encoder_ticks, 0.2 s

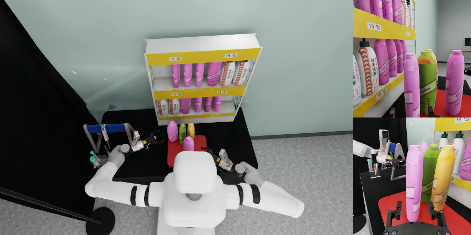R joints -14 62 -31 -115 39 -23 18, 327 -79 183, 51 86 -3, 86 -51 1, 56. L joints -26 63 56 -81 -66 -29 -45, 453 189 183, 46 -89 -4, -89 -46 -1, 69. Camera -200 49 1364, 56 2 -83, 0 -100 -3
1894,2748,1692,744,2489,1789,2249,56,1751,2769,2683,1125,1300,1721,1534,69

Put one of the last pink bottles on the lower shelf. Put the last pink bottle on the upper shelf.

1889,2750,1689,746,2485,1795,2247,56,1755,2770,2687,1126,1302,1726,1537,69
